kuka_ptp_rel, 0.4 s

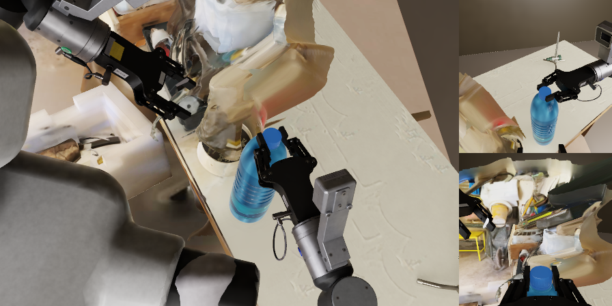R joints -66 20 48 -136 53 -7 46, 280 -266 281, 84 55 5, 55 -84 -1, 29. L joints -89 38 74 -124 -100 50 2, 288 -120 324, 8 -79 -61, -100 -9 0, 50. Camera -92 -223 851, 50 2 -87, 21 -97 10

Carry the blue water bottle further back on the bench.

R: PTP_REL {A1 3.46, A2 3.35, A3 4.91, A4 5.99, A5 3.68, A6 2.86, A7 -3.21}
R: GRIP(0.0)
L: GRIP(50.0)
